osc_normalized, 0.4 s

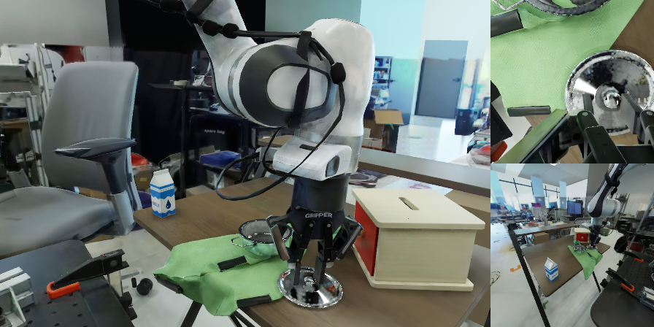R 574 -36 26, -7 5 -100, 89 -44 -8, 35. Camera 254 -325 309, 56 78 -26, 81 -58 0

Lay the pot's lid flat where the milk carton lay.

[0.001, 0.000, 0.000, 0.000, 0.000, 0.000, 0.24]
